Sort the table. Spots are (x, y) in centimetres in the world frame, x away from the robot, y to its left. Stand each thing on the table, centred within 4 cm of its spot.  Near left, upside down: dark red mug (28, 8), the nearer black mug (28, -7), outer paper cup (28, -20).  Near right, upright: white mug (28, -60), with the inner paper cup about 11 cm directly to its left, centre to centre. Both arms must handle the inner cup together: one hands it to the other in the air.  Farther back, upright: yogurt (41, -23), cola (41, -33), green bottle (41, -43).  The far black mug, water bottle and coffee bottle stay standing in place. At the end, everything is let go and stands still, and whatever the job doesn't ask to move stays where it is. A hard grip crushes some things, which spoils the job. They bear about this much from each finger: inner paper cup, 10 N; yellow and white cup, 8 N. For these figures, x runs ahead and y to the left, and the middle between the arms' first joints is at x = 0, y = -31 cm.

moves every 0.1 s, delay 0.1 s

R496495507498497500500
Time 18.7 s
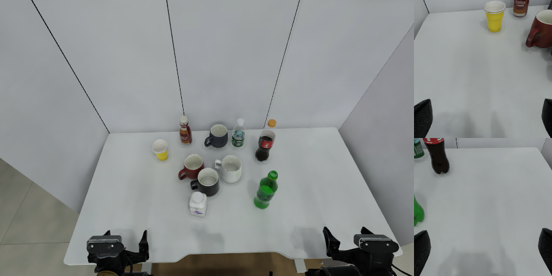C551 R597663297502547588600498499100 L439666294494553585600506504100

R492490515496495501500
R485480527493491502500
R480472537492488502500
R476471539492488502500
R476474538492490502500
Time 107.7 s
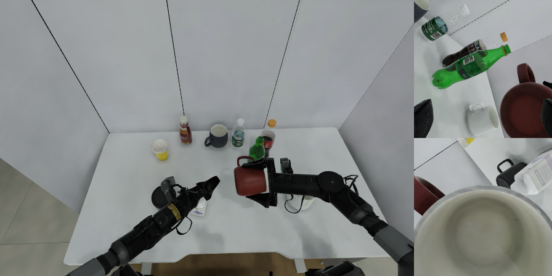C551 R528650329412537528513577438093 L500656330570515570540411479099

R500493497499503504490 L513490486497510478500
R500493498500501503490 L518490486496512480500
R500492499501501503490 L519491487496512482500
R500492499 L515496491497509488500
R500492499 L514500493497508492500
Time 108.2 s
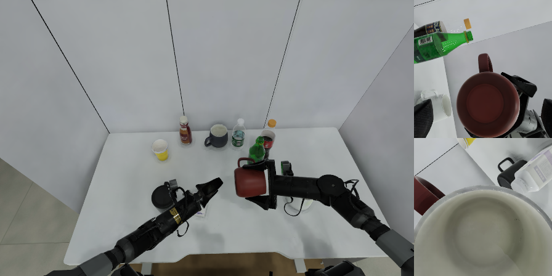C551 R528650329412536529510576436093 L507649325580494559509403477099

R500493498 L514503494497507494500
R501493498 L515504495497507495500
R501493498 L514503496497506495500
R501492499 L509503498498504497500
R500492499 L508502499499503497500
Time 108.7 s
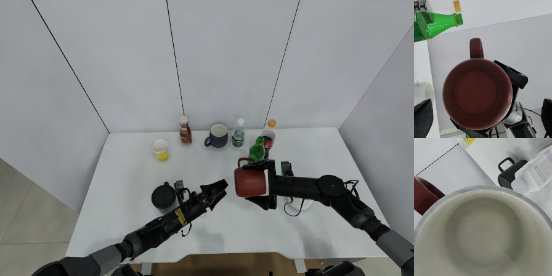C551 R528650328412536530510576435093 L512649322584488552498402481099

R500492499 L509501499499503498500
R501492499 L511501498499504497500
R500492499 L511501499499504497500
R500492499 L508502500499503497500
R501492499 L505502501
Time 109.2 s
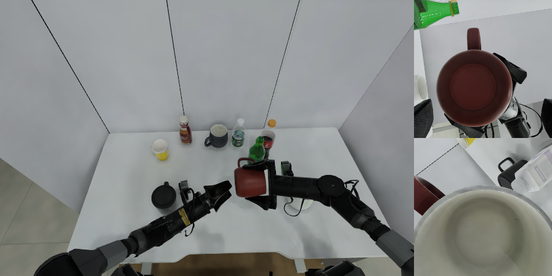C551 R528650328412536530510576435093 L515649321586485548493402482099

R501492499 L503502501
R500492499 L503502501
R500492499 L502502501
R501492499 L502502501
R501492499 L501501502
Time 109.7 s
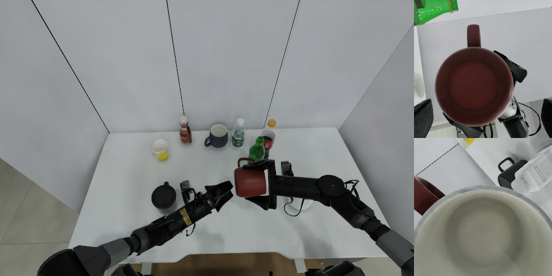C551 R528650328412536530509576435093 L516649321587484547491402482099

R500492499 L501501502
R500492499 L501501502
R501492499 L500502502
R501492499 L500502502
R500492499 L500502501
R500492499 L501502502
R501492499 L501502502
R501492499 L504506503499498500500
R500492499 L507509505498497499500
R500492499 L514508511498496499500
R501492499 L517505514499496499500
R501492499 L517502514500497499500
R500492499 L515500512
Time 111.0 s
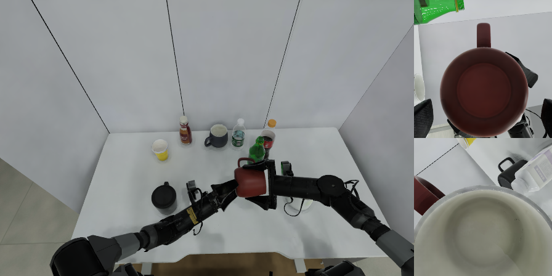C551 R528650328412536530509576435093 L521651324585484549490402485099

R500492499 L512499510
R501492499 L510499509
R501492499 L509500508
R500492499 L507502507
R500492499 L507501507
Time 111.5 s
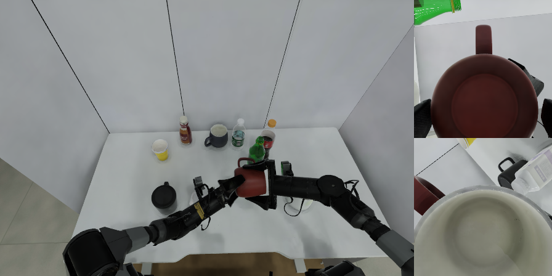C551 R528650328412536530509576435093 L525650327585482550489402484099

R500493499 L508501507
R500493499 L508501507
R500493499 L505502505
R501493499 L503503504
R500493499 L501503503500498501482
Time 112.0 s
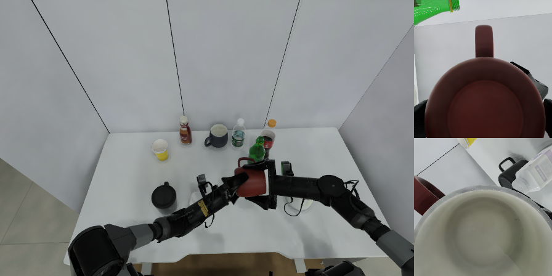C551 R528649329412536530509576435093 L528649328585482550489402484099

R500494499 L501504503500498501482
R501495499 L501503502500499501489
R500495499 L500503503500499501489
R500495499 L500503503500499501489
R500495499 L500503502
R500495499 L500503503
R500495499 L500503503
R500496499 L500503502
R500496499 L500503502
R500496499 L500503503
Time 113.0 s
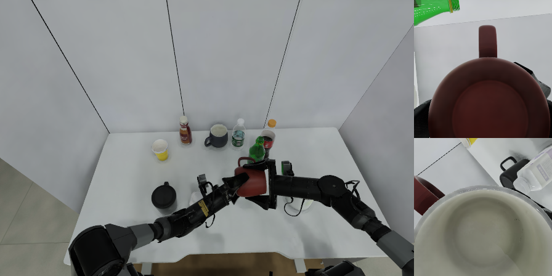C551 R528649328411535530508576436093 L528649328585482550489402484093

R500496499 L500503503
R500497499 L500503503
R500496499 L500503503
R500497499 L500503503
R500497499 L500503503
R500497499 L500503502
R500497499 L500503502
R500497499 L500503502
R500497499 L500503502
R500497499 L500503502
R500497499 L500503502
R500497499 L500503502
R500497499 L500503501
R500497499 L500503501
R499497499 L500503501
R499497499 L500503501
R499497499500500501514 L500502501
R499497499500500501507 L500502501
R499497499500500501506 L500502501
L499499498
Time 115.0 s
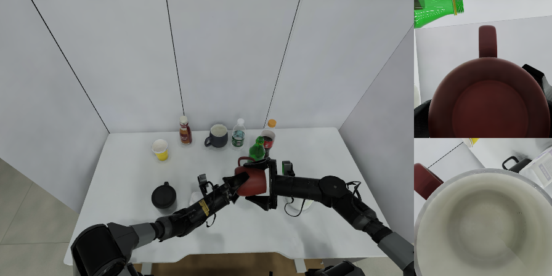C551 R528648328411534531508577437098 L528651329584483551490402485093

L500497497
L500497496
L492499492
L485501488
R508497497 L471499488502498504490
R518494496 L460496489502495507490
R517496499 L469494491503496506490
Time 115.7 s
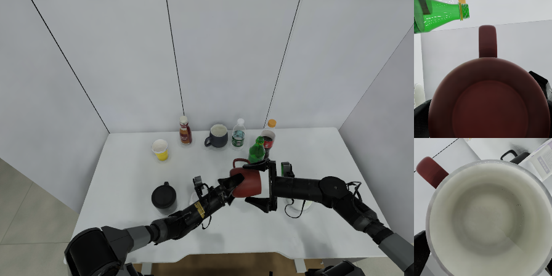C551 R528647326410533529508577436099 L523652329583486554493401486093

R525497495 L470492497504494508490
R532499490500499495500 L467486504506492510490
R528502489500499495500 L471482504507493508490
R523511487503497490500 L469484508508491508490
R522517487507496485500 L466487511508489510490
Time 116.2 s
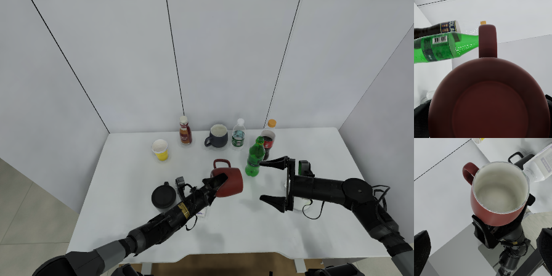C551 R539641324411531532505579439100 L509655331577502564512401488093

R518519490506497486500 L473486508508492508490
R515522491508496484500 L471489510508491509490
R513523492509496483500 L469491512508490510490
R511522494507497485500 L474489509508492508490
R511524495507497484500 L472493511507491509490
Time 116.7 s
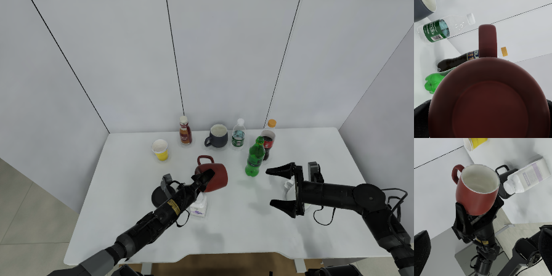C551 R544643320415540534520584451100 L497658336565514574531406490093

R512525495508497483500 L470497512507490510490
R511524495508497484500 L473496511508491509490
R512525496508496484500 L472498511507491510490
R513527496509496483500 L469499513506491511490
R512526497508497484500 L472498512506492509490
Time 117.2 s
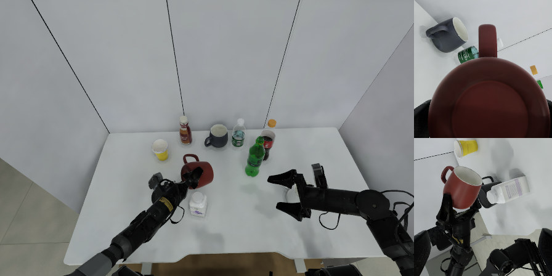C551 R547646318421549536536586463100 L485664342551524582549413495093

R513525496508497484500 L470499513505491511490
R514525497509497483500 L468499513505491513490
R513524497507497485500 L473498512504492511490
R513523498507497486500 L470495514503492512490
R513523498507497486500 L466492516502491514490
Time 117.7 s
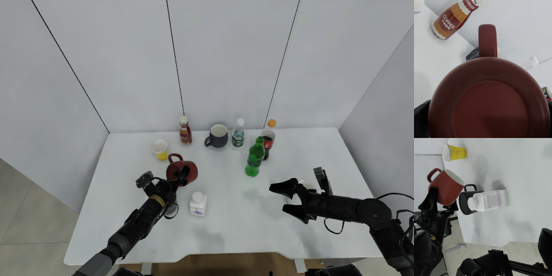C551 R551651316427556540551583477100 L472670346535534587565424504093

R511521499505498488500 L472488514503493511490
R511520500504498488500 L471485515502493512490
R511519500504498489500 L467484516501492514490
R509518500503498490500 L472483514502494512490
R507516501501499493500 L469485512500494513490
